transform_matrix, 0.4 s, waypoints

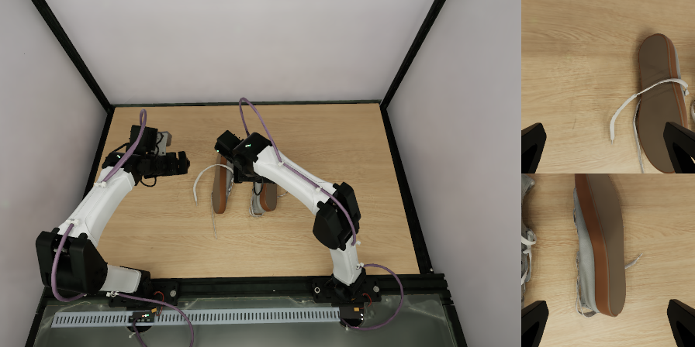R 315 -56 172, 34 -18 -92, -11 -98 15, 92. L 357 218 171, 50 -22 -84, -3 -97 23, 92. Camera -141 -50 978, 50 0 -87, -2 -100 -1
right matrix: 0.934 -0.113 0.340 0.315 -0.055 -0.983 -0.177 -0.056 0.354 0.146 -0.924 0.172; gripper: 0.092
left matrix: 0.868 -0.034 0.496 0.357 0.087 -0.972 -0.218 0.218 0.490 0.232 -0.841 0.171; gripper: 0.092

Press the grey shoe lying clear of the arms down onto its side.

right matrix: 0.934 -0.108 0.341 0.315 -0.046 -0.982 -0.184 -0.055 0.354 0.157 -0.922 0.167
left matrix: 0.869 -0.033 0.495 0.357 0.087 -0.972 -0.218 0.218 0.488 0.232 -0.841 0.171
